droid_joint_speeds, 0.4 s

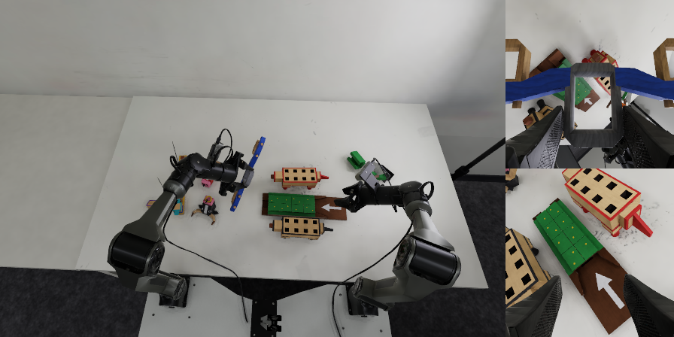R joints -22 91 -50 50 65 -95, 299 -247 127, 25 64 -73, 77 -59 -25, 59. L joints -15 90 -66 -46 51 -45, 330 80 191, 26 -64 -73, 72 -37 58, 54. Camera -81 34 996, 48 3 -88, 4 -100 -1

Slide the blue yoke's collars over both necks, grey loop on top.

[0.00, 0.00, 0.00, 0.00, 0.00, 0.00, 0.40, 0.02, 0.17, 0.06, -0.28, 0.17, -0.29, 0.88]
